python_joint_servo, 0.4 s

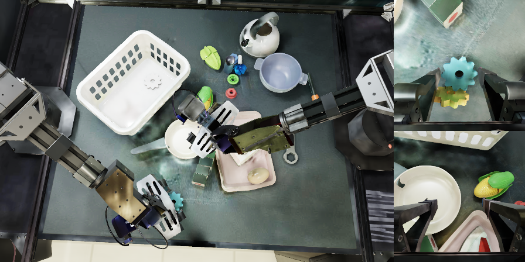R joints 15 21 13 -46 48 76, -6 8 61, 45 39 -81, 80 -57 17, 64. L joints -35 25 7 17 54 102, -213 69 29, 15 -21 -97, -84 -54 -1, 52. Camera -285 5 848, 31 1 -95, 5 -100 0
right.servo_j([0.259, 0.369, 0.229, -0.805, 0.837, 1.326])
right.gripper.move(0.064)
left.servo_j([-0.610, 0.431, 0.124, 0.293, 0.940, 1.786])
left.gripper.move(0.052)

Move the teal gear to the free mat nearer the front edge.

left.servo_j([-0.638, 0.467, 0.084, 0.297, 0.942, 1.751])
left.gripper.move(0.012)
